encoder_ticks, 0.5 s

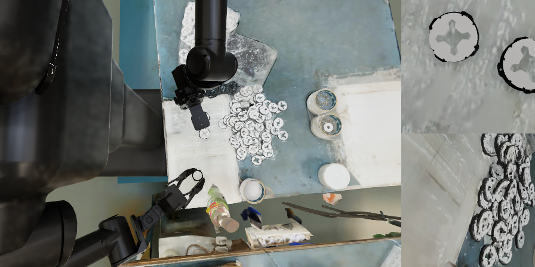R joints 42 -33 9 -100 -9 -13 18, 231 -201 16, 67 55 -50, 64 -77 0, 37. L joints -65 28 -108 -108 104 62 48, 208 68 12, 0 0 -100, -94 -34 0, 35. Camera 245 -121 837, 0 9 -100, 100 0 0
2530,1667,2149,906,1948,1898,2255,37,1310,2362,818,816,3236,2756,2598,35

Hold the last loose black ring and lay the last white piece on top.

2577,1664,2165,784,1982,1976,2215,26,1291,2373,837,786,3362,2732,2703,24
